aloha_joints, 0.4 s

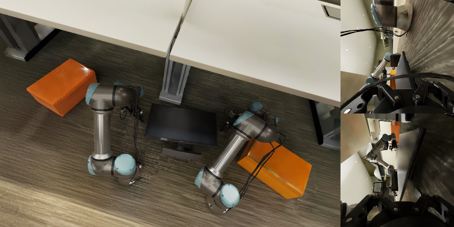R joints 67 -37 68 -37 -65 93, 504 -258 96, -67 74 -9, 5 -7 -100, 88. L joints 103 -52 97 -54 -139 84, 386 329 100, -46 -89 -9, 4 8 -100, 87. Camera -299 102 1289, 56 4 -83, 25 -96 12
[1.800, -0.899, 1.695, -0.938, -2.431, 1.463, 1.00, 1.173, -0.638, 1.185, -0.642, -1.143, 1.617, 1.00]

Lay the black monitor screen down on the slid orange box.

[1.762, -0.900, 1.759, -0.965, -2.472, 1.493, 1.00, 1.188, -0.664, 1.277, -0.688, -1.127, 1.611, 1.00]
